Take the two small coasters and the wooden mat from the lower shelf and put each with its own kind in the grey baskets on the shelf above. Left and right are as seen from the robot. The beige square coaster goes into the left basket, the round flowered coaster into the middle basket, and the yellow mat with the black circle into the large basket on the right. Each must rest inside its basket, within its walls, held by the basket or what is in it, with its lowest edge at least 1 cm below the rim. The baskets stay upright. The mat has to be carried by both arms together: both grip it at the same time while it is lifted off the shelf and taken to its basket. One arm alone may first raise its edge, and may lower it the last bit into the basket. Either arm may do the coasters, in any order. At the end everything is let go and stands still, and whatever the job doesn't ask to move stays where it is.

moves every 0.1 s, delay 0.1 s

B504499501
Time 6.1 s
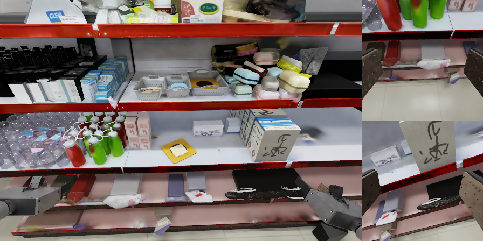C534 R611628346501532595595529490078e612597183 L391631345501560580600500499078e396612197 E500534

R503502500 B509497502
R503502500 B514496502
R503501500 B517495502
R503501500 B518495503
R502501500 B518494503
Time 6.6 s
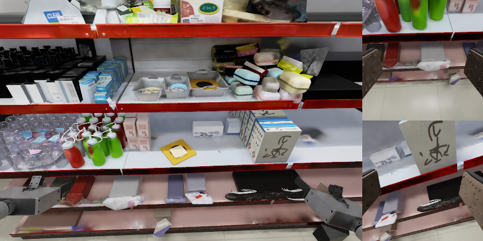C533 R609628345501531595595529490078e610597182 L390631346501560580600500498078e394612198 E500534

B517494503
B517494503
B517494503
B517495503
B518495503
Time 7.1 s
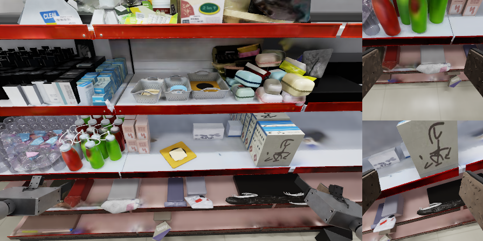C534 R610629346500531595595529490078e612598182 L391632344501560580600500499078e396613197 E500534

B518495503
B518494503
B518494503
B517494503
B517494503
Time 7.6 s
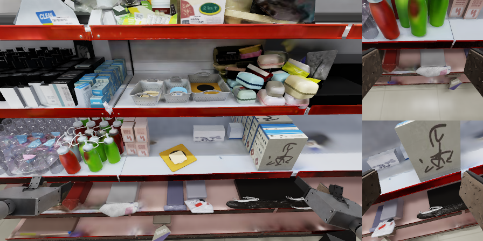C534 R610629346500531595595529490078e611599183 L390633345501560580600500499078e395614197 E500534

B517494503
B517494503
B518495503
B518495503
B518495503
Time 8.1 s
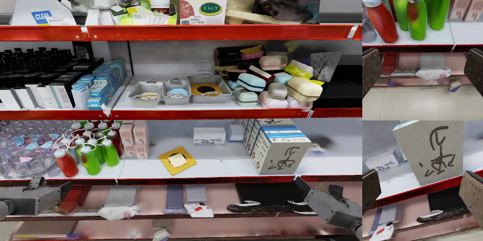C533 R610628345502531595595529489078e609597181 L390631347502560580600500498078e393612199 E500534

B518494503
B517494503
B517494503
B517494503
B518494503
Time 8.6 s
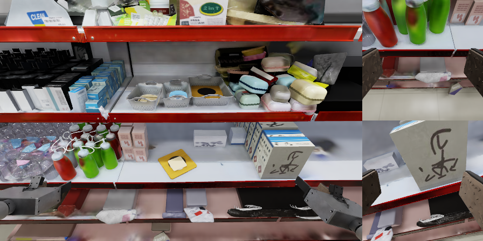C534 R608627345501531595595529489078e608596182 L388630346501560580600500498078e392611198 E500534

B518494503
B518495503
B518495503
B513496502
B508497501
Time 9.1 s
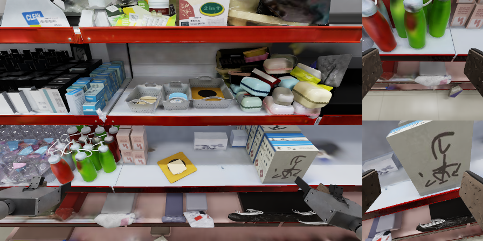C534 R613630347502531595595529489078e612599183 L393633348502560580600500498078e396614200 E500534

hold
hold
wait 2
L503502502e499502502
L513508507499500498500e498506508
L526516515498501495500e496512518
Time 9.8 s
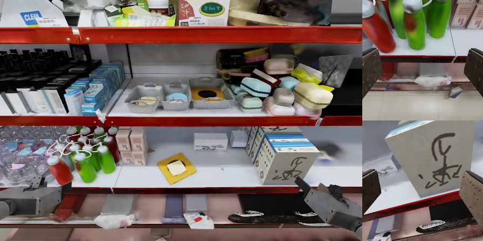C534 R613630346502531595595529489078e612599183 L394634348502560580600499498078e396615201 E500534

L538522522497501494500e494517527
L549525527497501494500e494520534
L558525530497501494500e494521541
L564524532498501495500e495522548
L567521534499501497500e496520554
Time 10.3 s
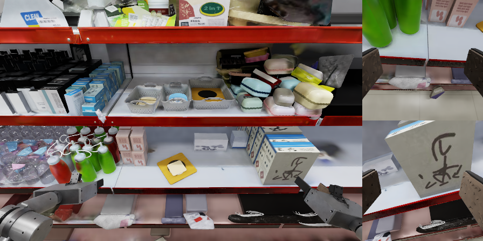C534 R613630346502531595595529489078e612599183 L418647360510564576599487498078e394624217 E500534

L567517535e498518559
L565511535502500501500e500515561
L560505534504499502500e502510561
L554499533506498503500e504506559
L547494532508498503500e506502556
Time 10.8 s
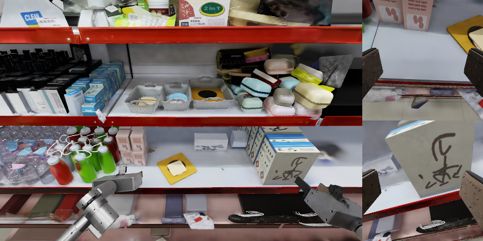C534 R613630346502531595595529489078e612599183 L451655377509563577599486500078e394631246 E500534

L540490530509498503500e506499550
L532488527509498503500e507497544
L526488522509498503500e506496536
L518489516507499502500e505496527
L510492510504500501500e503497516
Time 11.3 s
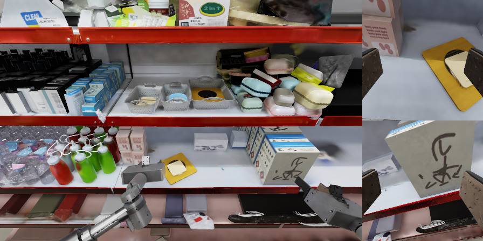C534 R613630346502531595595529489078e612599183 L468651389503552585599490502078e397631268 E500534

L504497505e502499506
L501500501
hold
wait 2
R489502503499493496494 L500501500500500500495
R477503506498486493494 L500502500500500500495
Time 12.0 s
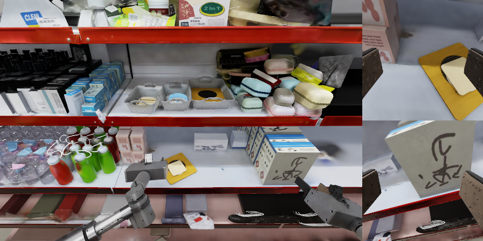C534 R612630346500532595596528490076e615599184 L471650391503549587600491502077e397630271 E500534

R465504509497479489488 L499504500500499500490
R458504511497474486489 L499505499500499500491
R456504512497472485486 L499505499500500500488
R456505512496473485489 L499505499500500500491
R452505515496473485485 L499505499500500500489
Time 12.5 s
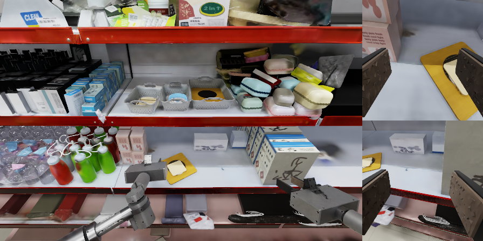C534 R593633351470541586595507529056e644601200 L470651391501549587600491503060e397630271 E500534

R449506518496473485488 L500505500500500500491
R448507524495479488485 L499505500500500500488
R447508529494484491488 L499504499500500500490
R447508532494491494487 L500505499500500500488
R449509535494496496490 L500505500500500500491
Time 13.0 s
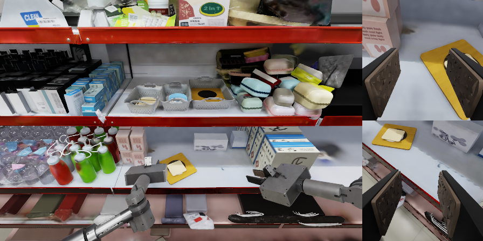C534 R567639362452558566577493563031e655613240 L470654391501549587600491504041e397631270 E500534

R451510537494502499489 L499505500500500500489
R453511539494506500492 L499505499500500500491
R453512539493509502491 L499505499500500500488
R455512541493512503492 L500505499500500500491
R456514541493513503493 L499505499500500500489
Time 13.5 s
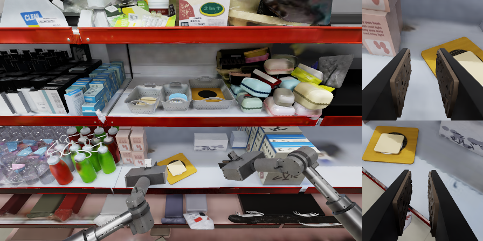C534 R544646383459567562583501555014e631626270 L469656391501549587599491504022e396631270 E500534

R456515540493514503495 L499505500500500500491
R456517539493514503500 L499505500500500500491
R457519539494513503500 L499505499500500500494
R472521524496508502493 L500503499500500500493
R486521509499503501493 L500503500500499500495
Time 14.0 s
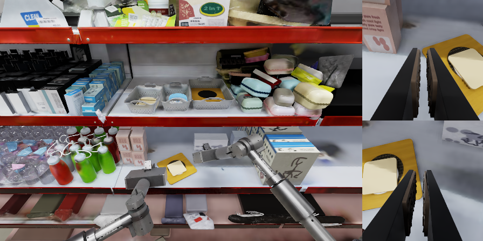C534 R523656403470572562594511533003e602626287 L469658390501549587599491504003e396631269 E500534

R496517502 L500506500
R499513500 L500508500
R500508500 L500507500
R500506500 L500506500
R500503500 L500503500
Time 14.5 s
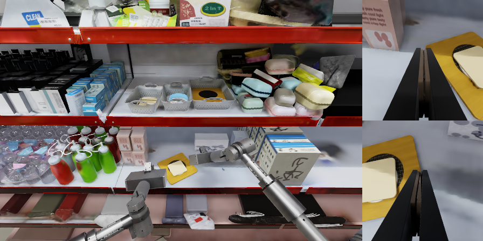C534 R522662405471572563595512530000e599626287 L468661391500549587599491505000e396631269 E500534

hold
hold
hold
R502505506 L501504513500501500500
R505510512 L502507526
R506518514 L503511539500501501500
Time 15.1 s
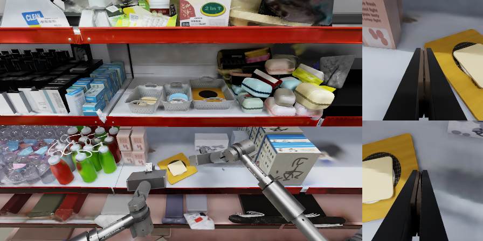C534 R522665406471573562595512530000e599626288 L469664393501549587600491504000e397630271 E500534

R505524514 L505516546
R503522507 L503518530
R501516501 L502519511
R500512500 L501517502
R500511500 L500512501
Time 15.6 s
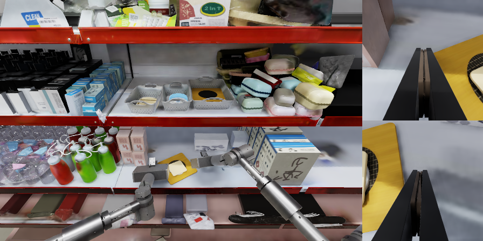C534 R525674411471572563595512530000e599625289 L469673408501549587600492504000e400628282 E500534

R499509500 L500509500
R500508500 L500507500
R500506500 L500505500
R500504500 L500504500
R499503500 L500503500
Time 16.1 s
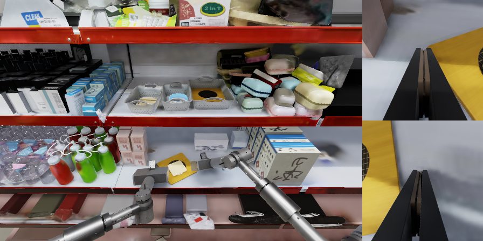C534 R525678411471572563595512530000e599625289 L469677408501549587600492503000e400628282 E500534

R500503500 L500503500
R496501496499501500500 L504502503
R493501492 L507501506
R494501486500504500500 L507500513
R496501481500507500500 L504499518500499500500
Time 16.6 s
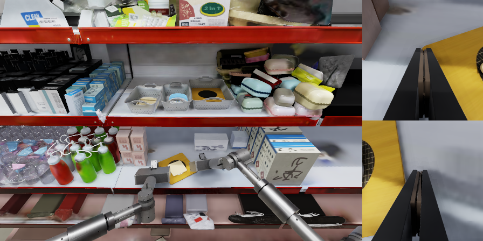C534 R523678410472572564595511529000e597626287 L471678410501549587600493503000e403627285 E500534

R495502478499508500500 L504499520500498500500
R493501479499508500500 L506499519
R492501480500508500500 L508500519500498499500
R491501479500508500500 L509498519
R492501484500506500500 L508498514500499500500
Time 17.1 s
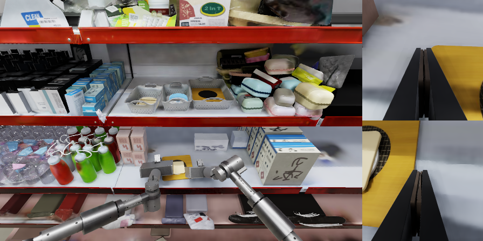C534 R520678400482572567598512514000e591629278 L474678420499549587600492506000e409623293 E500534

R493501489499504500500 L506499509
R499496495 L501495505
R503493497 L497492502
R504490499 L494480494
R501489500 L495470487
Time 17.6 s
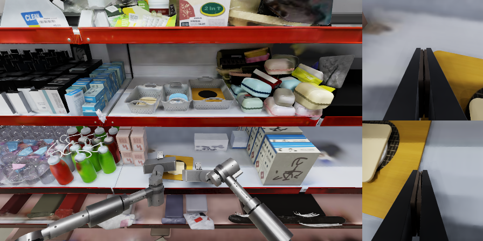C534 R518677395485573567599512509000e587629274 L477674422499549587599491506000e410622295 E500534

R500485500 L495468481503507507514
R500481500 L496469477505514514507
R499480502 L497482479506519518500
R498481503501498500500 L500493483507522520500e456498497
R495484507501494500500 L499500485507523522508e456494502
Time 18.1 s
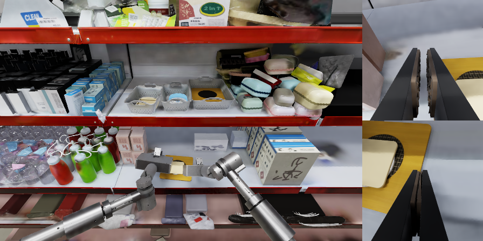C534 R518669395485573567599512509000e587629275 L475660413509542590598513484005e396625289 E500534

R493487510501492499500 L500499486508523522508
R492490513501491499500 L501501487508523521508
R491494513501490500500 L502502487507523521505
R491497514501491500500 L502502488507523521507
R491499513501491499500 L502502488508523521505
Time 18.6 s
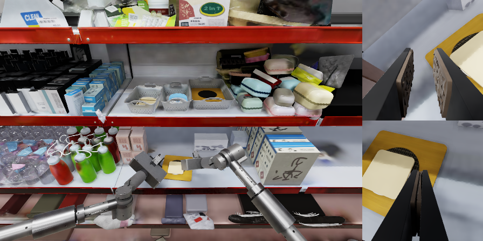C534 R514664401475572565596511525000e590627282 L477660405532538587570552451019e375619293 E500534

R491499513501490499500 L501503489508523521506
R491500513501490500500 L502503489508523521505
R491501513501490500500 L502502489508523521507
R491501513501490499500 L502501489508523521505
R491500514501491499500 L502501489508523521506
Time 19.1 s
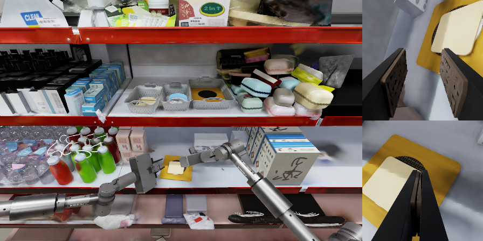C534 R509664407464572560590509543000e592624291 L479662398552542574519579441031e361604304 E500534

R491500514501491500500 L503501489508523521505
R491500513501490500500 L503501490508523521507
R492501513500490499500 L502501490508523521506
R493500510500493500500 L501500493506517516500
R495499507501495500500 L502498496504512511500
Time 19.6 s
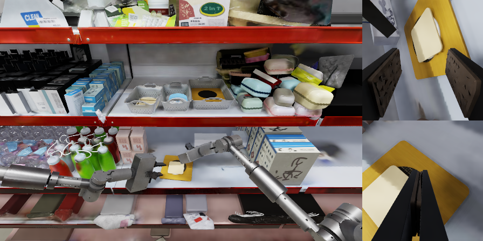C533 R505665414455571554581507558000e593619299 L480664391562555557466583456042e356582320 E500534

R497504504 L501502499502506506500
R499511502 L500504501
R500511500 L501506500
R500508499 L500507500
R500505500 L500506499
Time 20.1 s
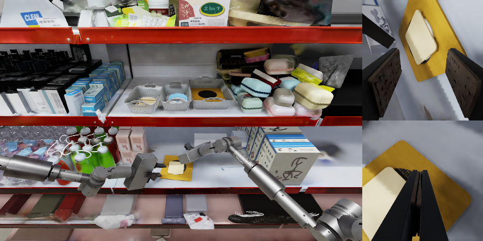C533 R504668416454571553579506561000e592618301 L480665391561558554456581462042e358576324 E500534

R500505500 L500505500
R500503500 L500503500
R500502500 L500502500
hold
hold
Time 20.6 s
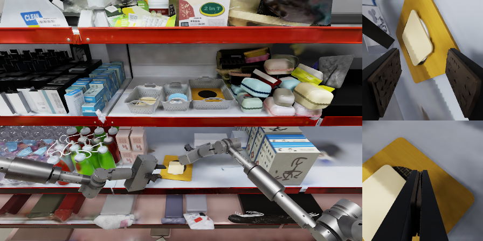C533 R504670416454571553579506561000e592618301 L480667391561558553456581462042e358578324 E500534

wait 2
R500506498
R501511497
R501512497
R500509499
R500508500
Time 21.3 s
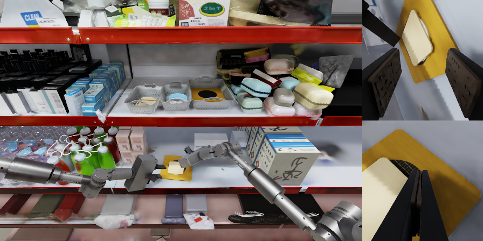C534 R504673415454571553579506561000e592619300 L480667391561558553456581462042e358578324 E500534

R500508500
R500507500
R500506500
R501504500
R503503501
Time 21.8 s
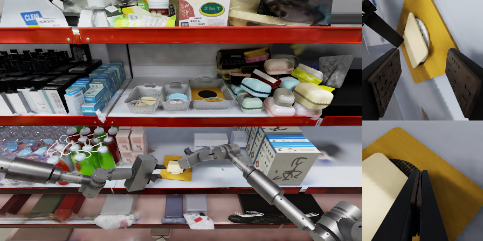C534 R504675416453570554579507561000e592619300 L480667391561558553456581462042e358578324 E500534

R503504501
R504504502
R503503501
R502502499
R501502499
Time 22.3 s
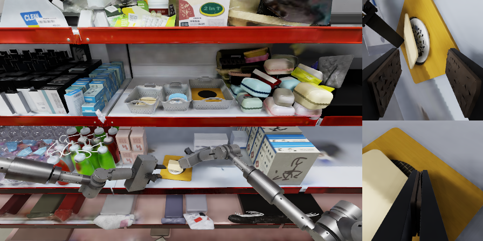C534 R504675417452569554579507561000e592619300 L480667391561558554456581462042e358578324 E500534

R501503499
R501502499
R501502499
R501503499
R501502499
R502502499
R501502498
R501502498
R501503499
R501503499
R501502499
R501502499499501500505 L504503505
R501502499 L508506510
R501502499 L514507515501501499500
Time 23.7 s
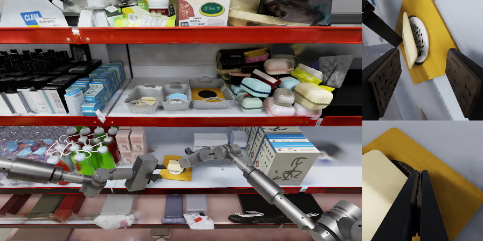C534 R504676417453570554580508560000e592619300 L481669392561558553456581462042e360579324 E500534

R501502499 L517508518
R501502499 L520505519
R501502499 L522502518
R501503499 L518499514
R501502499 L513499509
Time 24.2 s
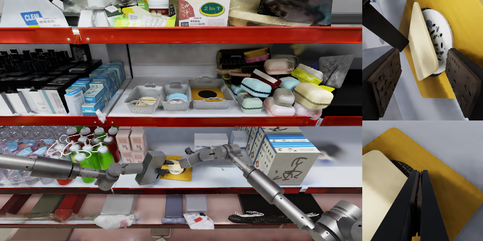C533 R504676417453570554580508560000e592619300 L490671402562557554457582463042e369583327 E500534

R501502499 L507497504500500500495
R501502498 L503495502500500500495
R501502498 L502492503500500500490
R501503499 L503490503500500500490
R506497498500499499514 L503491502501500500490
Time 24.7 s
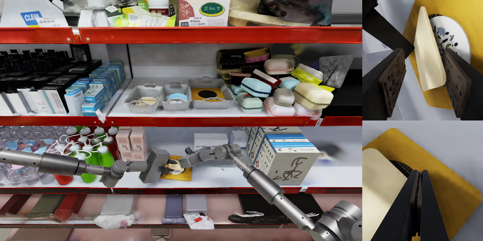C534 R505675417453570554580507560000e592619300 L493670403563558553456582463032e373581329 E500534

R511492497500499499508 L502493502501500500490
R517487497499500500507 L500497501500500500490
R520482498500500500507 L500498501500500500490
R517485498500500500508 L500499500500500500491
R512490499500501500505 L500499500500500500493
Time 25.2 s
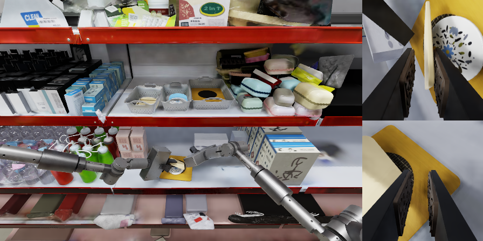C534 R511671415453571553579506561016e597620298 L494667403563557553456582463013e373579331 E500534

R506496500 L500499500500500500494
R502499500 L500499499500500500495
L500500500500500500495
hold
hold
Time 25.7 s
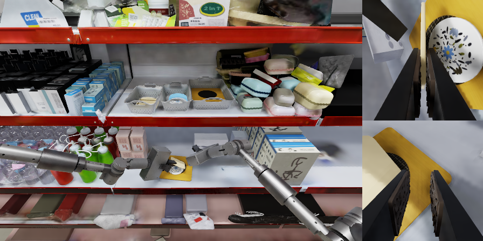C534 R513669414454571553579506561019e599621298 L494666403563557553456582463003e372578330 E500534

hold
L500500500500500500505
L492494487500500500490
L485488474
L476482462
L470478453
L468471455501499499498
L469465459
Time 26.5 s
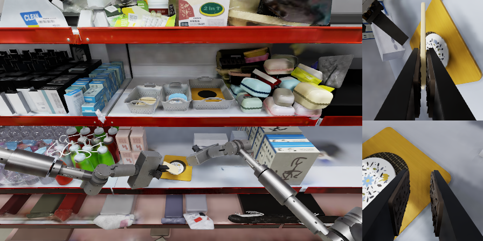C534 R514669414454571553579506561019e598621298 L484657385563557553457582463003e358570327 E500534

R494499499499503499509 L472455470502500498498
R488499498498506497509 L475447479504500496498
R481498497497509495517 L478442490505499495498
R475496497496511495515 L482441495505499495498
R473496496496511495519 L483439499505499495498
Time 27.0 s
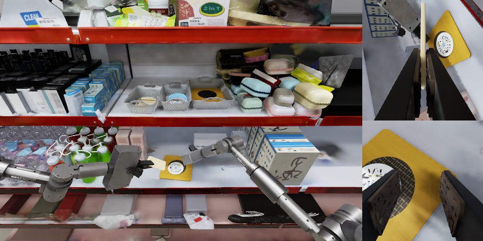C534 R509669414463575555586506550040e591619299 L471631373566549557463587467003e339557316 E500534

R474496496496511495514 L484438500505500495498
R473496496496512495518 L484438500505500495498
R473495496496512495514 L484437499505499495498
R479496497497508496511 L484437500506499495498
R484497498498505497507 L484438500506500495498
